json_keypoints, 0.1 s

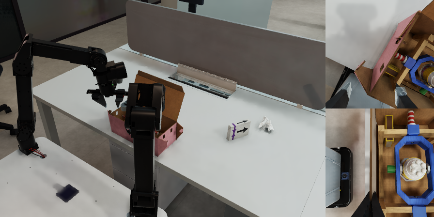R 274 -42 91, 3 58 -81, 100 -3 1, 3. L 299 111 127, 22 8 -97, 45 -89 3, 52. Camera -411 -663 833, 67 48 -57, 58 -81 0
{"right": {"points": [270.6, -111.5, 188.8, 262.9, -41.2, 91.1, 285.4, -42.0, 91.4]}, "left": {"points": [272.2, 101.3, 243.4, 315.6, 78.8, 128.0, 282.7, 143.3, 125.8]}}

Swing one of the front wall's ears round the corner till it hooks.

{"right": {"points": [269.2, -111.8, 184.1, 260.9, -43.3, 85.4, 280.9, -43.8, 85.4]}, "left": {"points": [267.3, 101.7, 241.0, 305.1, 80.1, 123.4, 268.6, 143.2, 122.6]}}
